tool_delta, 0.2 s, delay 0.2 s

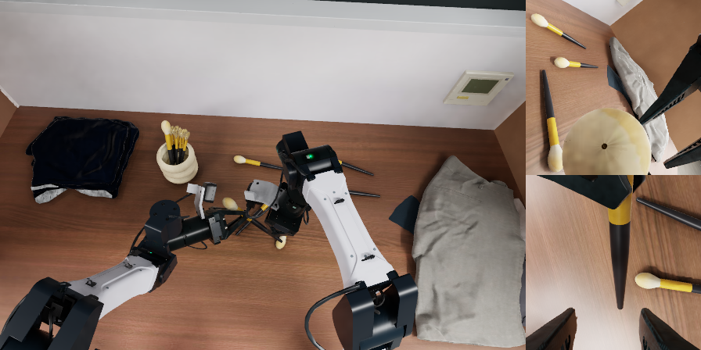R 43 721 261, -30 95 -11, 32 21 92, 39. L -32 731 287, 90 18 39, 36 -80 -48, 13. Camera 903, 2 88 47, 100 -2 0

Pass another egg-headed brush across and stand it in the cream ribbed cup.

R508524522495494545501 L573502459520504520497
